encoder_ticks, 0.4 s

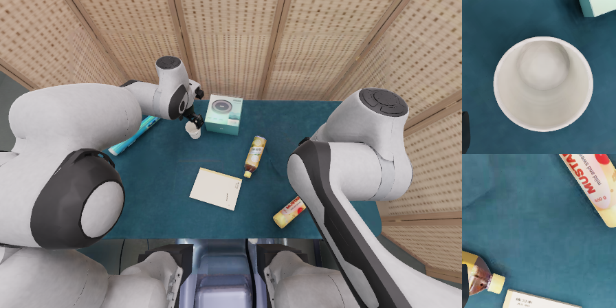R joints 1 -40 0 -154 1 112 44, 322 -244 300, -5 2 -100, -100 -1 5, 85. L joints -1 22 -8 -115 5 137 -29, 595 156 127, -1 0 -100, -48 -88 0, 85. Camera 158 -17 855, 37 -1 -93, 0 -100 2
2057,1596,2046,292,2059,3323,2554,85,2032,2302,1957,739,2102,3602,1723,85

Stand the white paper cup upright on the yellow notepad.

2057,1596,2046,292,2059,3323,2554,85,2021,2397,1967,769,2118,3669,1707,85
